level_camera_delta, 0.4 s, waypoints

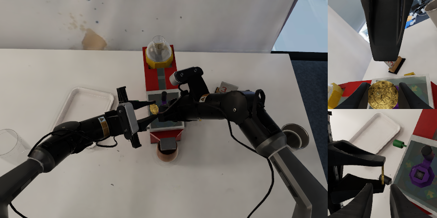R 15 565 331, -63 69 36, 74 40 55, 18. L -25 596 344, 83 26 49, 25 62 -74, 33. Camera 854, 1 86 50, 100 -1 0

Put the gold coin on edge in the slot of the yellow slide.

R478523515500497502501 L500500500500500500495
